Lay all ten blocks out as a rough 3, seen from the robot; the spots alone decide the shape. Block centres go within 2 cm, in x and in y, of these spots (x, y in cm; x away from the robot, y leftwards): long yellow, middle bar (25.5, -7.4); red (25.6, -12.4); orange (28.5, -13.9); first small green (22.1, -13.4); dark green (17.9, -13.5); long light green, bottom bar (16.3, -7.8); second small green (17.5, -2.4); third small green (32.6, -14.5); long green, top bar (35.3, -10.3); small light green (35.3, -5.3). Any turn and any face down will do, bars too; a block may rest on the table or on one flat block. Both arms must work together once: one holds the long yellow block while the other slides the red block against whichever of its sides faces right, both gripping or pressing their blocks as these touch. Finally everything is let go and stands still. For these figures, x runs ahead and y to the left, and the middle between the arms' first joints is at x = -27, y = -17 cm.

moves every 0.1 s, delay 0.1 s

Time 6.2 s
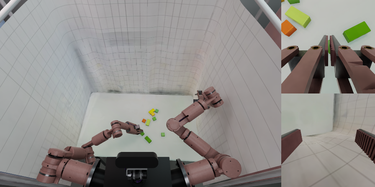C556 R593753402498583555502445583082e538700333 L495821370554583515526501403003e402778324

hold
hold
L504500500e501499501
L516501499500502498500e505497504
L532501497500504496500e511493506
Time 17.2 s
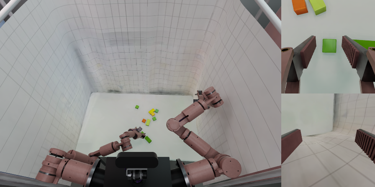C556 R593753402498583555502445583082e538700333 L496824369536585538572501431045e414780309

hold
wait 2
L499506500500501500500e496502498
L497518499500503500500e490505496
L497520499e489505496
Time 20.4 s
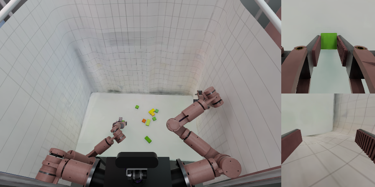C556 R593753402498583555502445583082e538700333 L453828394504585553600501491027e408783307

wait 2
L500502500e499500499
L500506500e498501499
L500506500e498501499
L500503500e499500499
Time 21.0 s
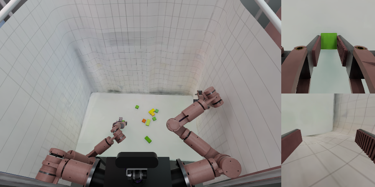C556 R593753402498583555502445583082e538700333 L453829394505585553600500491027e408783307

hold
hold
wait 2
L500500500500500500540
L500500500500500500540
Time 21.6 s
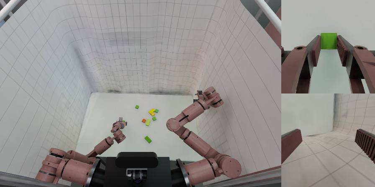C556 R593753402498583555502445583082e538700333 L453829394505585553600500491031e408783307

L500500500500500500540
L500500500500500500523e490500510
L500482500500500500510e494497516
L499463501
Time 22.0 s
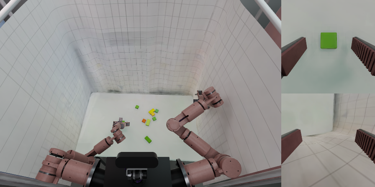C556 R593753402498583555502445583082e538700333 L452828394504585552600500492074e407783309

L502475501
L502493500
hold
hold
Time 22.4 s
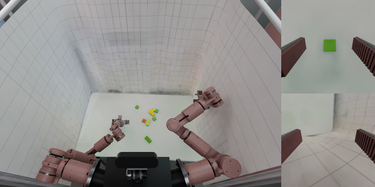C556 R593753402498583555502445583082e538700333 L452820395504585553600500491075e408781311

hold
L512504494500505501500e500501498
L545511479501517501500e504503489
L580517456503531500500e507505479
L601517434504539498500e509505472
L603512421504539497500e511504471
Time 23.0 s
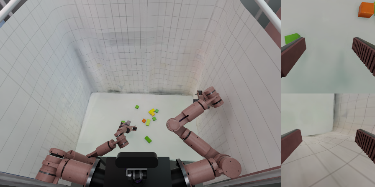C556 R593753402498583555502445583082e538700333 L477825382522583552591502459075e410782306

L587505423504533496500e511501475
L554500446502521496500e506501484
L519501477500508499500e502500494
L503501495
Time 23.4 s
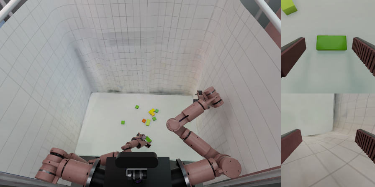C556 R593753402498583555502445583082e538700333 L507826356545579542568501426075e414783298

hold
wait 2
L500505500e498501499
L500513500e496502497
L500515499e495502497
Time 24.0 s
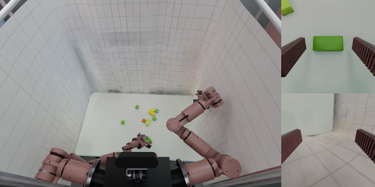C556 R593753402498583555502445583082e538700333 L508828356545579541567501426075e414783297

L499508499e497501498
L499502500
hold
hold
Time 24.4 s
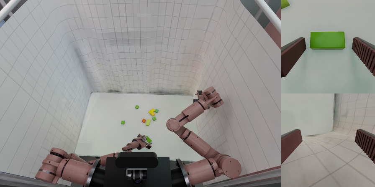C556 R593753402498583555502445583082e538700333 L508831356545579541567501426075e413784297

hold
L500500500500500500470
L500500500500500500470
L500500500500500500479
L500500500500500500491
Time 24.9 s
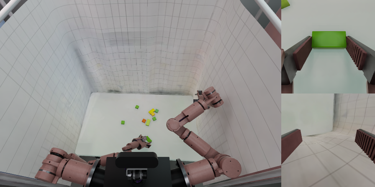C556 R593753402498583555502445583082e538700333 L508831356545579541567501426056e414783297

L500486500500500500491
L500473500500500500491e510496497
L494468519501502497490e501498509
L485468537502505496490
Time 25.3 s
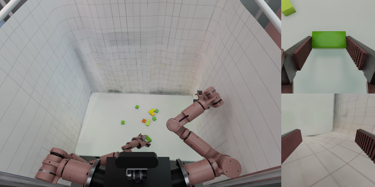C556 R593753402498583555502445583082e538700333 L507824357546579541567500425056e414783298

L480468545504505496490
L481467546504505496490
L481468546503505497490
L481467546503505496490
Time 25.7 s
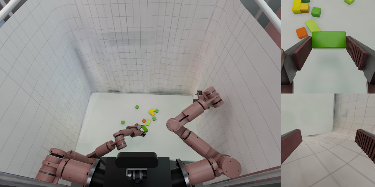C556 R593753402498583555502445583082e538700333 L500811375553575540560500420056e410782309

L489480527502503498490e485493527
L496493509e492497512
hold
hold
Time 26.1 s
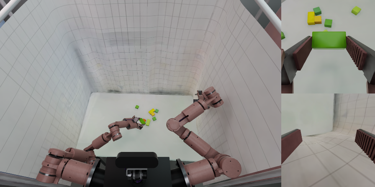C556 R593753402498583555502445583082e538700333 L496804384556572540557500418056e406779318

hold
L499502504e499500501
L495507515502500502490e499498505
L489513530503501505490e500494511
L484518543502501507490e501490517
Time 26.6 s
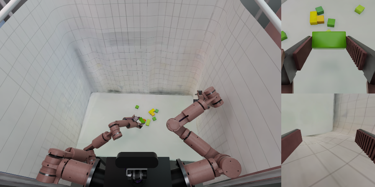C556 R593753402498583555502445583082e538700333 L494806388555573541557503418056e405779320

L478520553502500507490e502487521
L473520558502500506490e501485522
L470519560501500505490e502482524
L469517558e503479525
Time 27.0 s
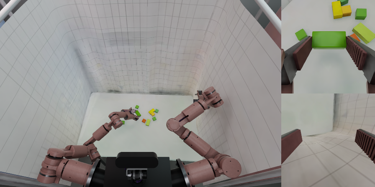C556 R593753402498583555502445583082e538700333 L484815410548577542555511417056e406773328

L470514553498499500490e503478524
L474512546497499497490e504477523
L481507538498498495490e504478520
L486504530498498493490e504480516
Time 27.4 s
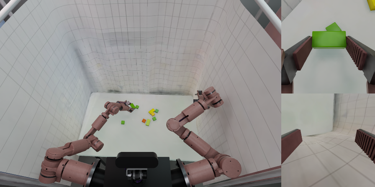C556 R593753402498583555502445583082e538700333 L472822433549577540555508417056e407763338

L493502522499499493490e504481514
L498500516499498493490e503484511
L501499510499499495490e502488508
L501498506500499497490e502492505
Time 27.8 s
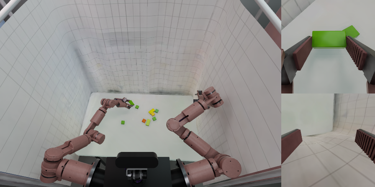C556 R593753402498583555502445583082e538700333 L470823440556573539557501418056e408757343

L500499503e501497502
L501500500
hold
hold
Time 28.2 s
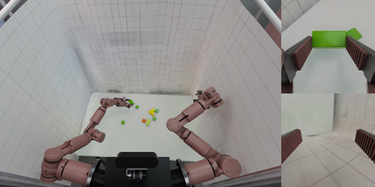C556 R593753402498583555502445583082e538700333 L470823441556572540558500418056e408756344

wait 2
L500507500e498497503
L500521500e497494505
L498524499e498493506
L498511499e499495504
hold
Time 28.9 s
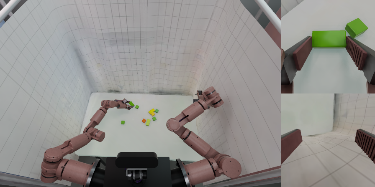C556 R593753402498583555502445583082e538700333 L470830440556572540557501418056e408755345

hold
hold
hold
L501500500500500500514
L500500500500500500512
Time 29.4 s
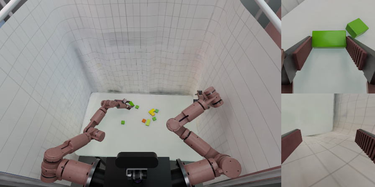C556 R593753402498583555502445583082e538700333 L470830440556572540557501418057e408755345

L500500500499500500509
hold
L500475501
L500451500
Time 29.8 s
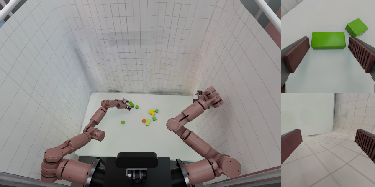C556 R593753402498583555502445583082e538700333 L470828440556573539557500418066e409755345

L501467500
L501492500
hold
hold
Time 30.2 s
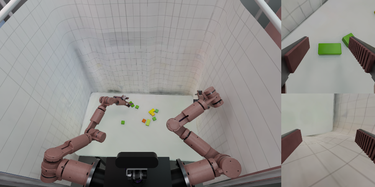C556 R593753402498583555502445583082e538700333 L470817441556572540558500418066e410756343

hold
R500502501e500500500
R499507502499500501500e501499501
R497514504497500502500e503498503
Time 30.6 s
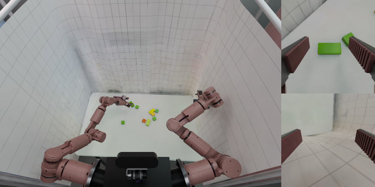C556 R594755402498584555502445584082e538700334 L470818441556572540558500418066e410756343

R495522507496500503500e504498504
R492529509495500504500e505497506
R488536509494500506500e506497507
R483541508494500507500e508497508
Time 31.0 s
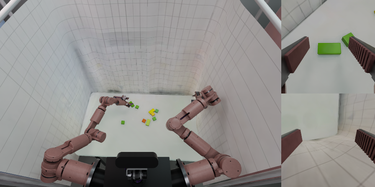C556 R590767406493587548506452588082e540699336 L470818441556572540557500418066e410756343

R479545508493500508500e508497508
R472549506493499509500e509498510
R466551504493500509500e509498509
R460552501492500510500e509499509
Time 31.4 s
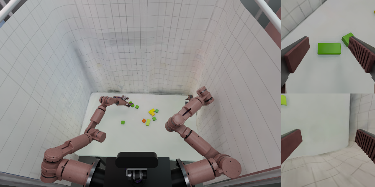C556 R579788409482590539511462592082e543698340 L470818441556572540557500418066e410756343

R453551498493500511500e510500511
R448549495493501512500e509501510
R442546491492501513500e509502510
R439540489493502513500e509502510
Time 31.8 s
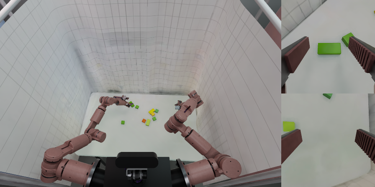C556 R560806408469590531517473595082e547698343 L470818441556572540557500418066e410756343

R438534487494502512500e507502508
R438528485494502512500e506503507
R439522484494503512500e506503507
R443516484494503511500e505503506
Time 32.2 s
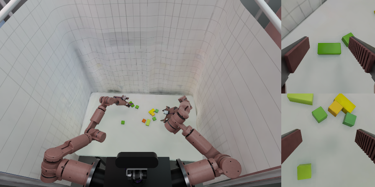C556 R534820402454585524524486596082e550700347 L470818441556572540557500418066e410756343

R448511484494503509500e504503505
R455507486495503508500e503502504
R464504488496502507500e503502503
R475502492497502505500e502502503
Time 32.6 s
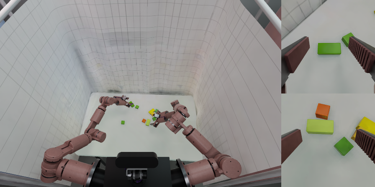C556 R512825395443580520530498595082e551701349 L470818441556572540557500418066e410756343

R485501495499501503500e501500501
R494500498e500500500
hold
hold
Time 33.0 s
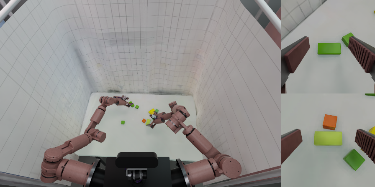C556 R508825394441578520531499595082e552701349 L470818441556572540557500418066e410756343

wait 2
R500501500500500500491
R501501499500501500491
R501501499500501500493
R501502499e512496508
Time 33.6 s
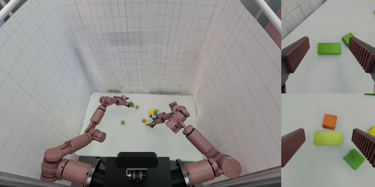C556 R508825394441578520532499595073e553701350 L470818441556572540557500418066e410756343

R501502499e515495510
R501501499
R501502498499501500500
R501502500
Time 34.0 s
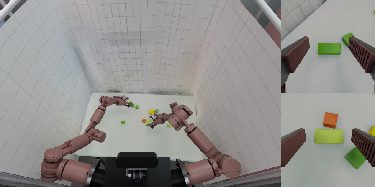C556 R509826394441578520532500595073e556700352 L470818441556572540557500418066e410756343

R500502500e508499505
R500503500e509499506
hold
R500502500
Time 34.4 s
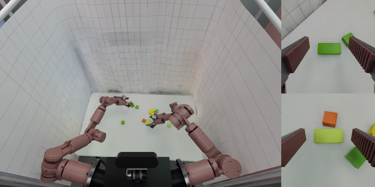C556 R509826394442579520533500594073e558700353 L470818441556572540557500418066e410756343

R500503500
R500503500
R500503500
R500502500e507500504
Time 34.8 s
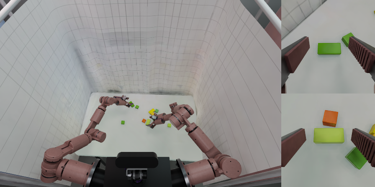C556 R509827394441579520533500594073e558701354 L470818441556572540557500418066e410756343

R500502500e507500504
R500502500
R500503500
R500503500
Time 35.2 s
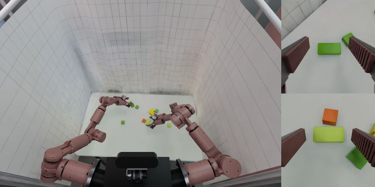C556 R509828394442579520533500595073e560702355 L470818441556572540557500418066e410756343

R500502500
R500502500
R500503500
R500503500
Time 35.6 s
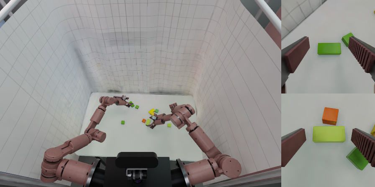C556 R509829394441579520533500594073e560703355 L470818441556572540557500418066e410756343

R500503500
R500503500
R500503499e506501503
R500502499e506501503
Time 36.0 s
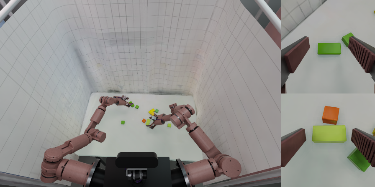C556 R509831394442579520533500594073e560704355 L470818441556572540557500418066e410756343

R500501500
hold
hold
hold
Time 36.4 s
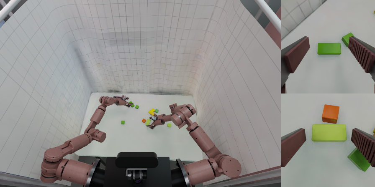C556 R509831394442579520533500594073e562704356 L470818441556572540557500418066e410756343

hold
R500500500500500500472
R500500500500500500472
R500500500500500500480
R500500500500500500490
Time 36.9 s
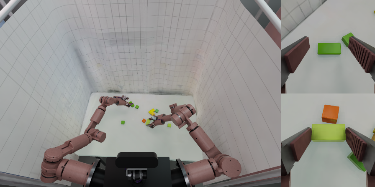C556 R509831394441579520533500594056e561703355 L470818441556572540557500418066e410756343

R500486500500500500490
R500471500500500500490
R480466500501501501490
R459467497502503502490
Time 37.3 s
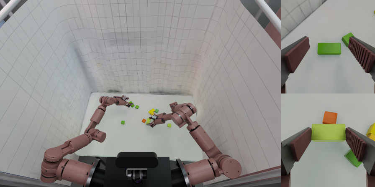C556 R508824394442579521533500594056e560698354 L470818441556572540557500418066e410756343

R451468495502503503490
R452469494501503503490e485480485
R452468495502503503490e488482486
R450467495502503504490
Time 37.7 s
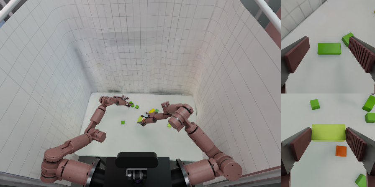C556 R486809392439575526539499592056e551688346 L470818441556572540557500418066e410756343

R451468495501503504490
R451468495502502503490
R472481497e493493491
R492495498e504498503
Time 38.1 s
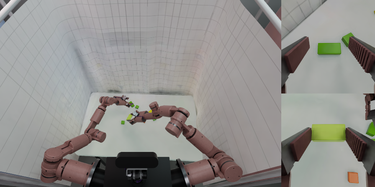C556 R469797390437572529542500591056e545683339 L470818441556572540557500418066e410756343

hold
hold
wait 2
R501502499e501502502
R502509498499500499490e502505504
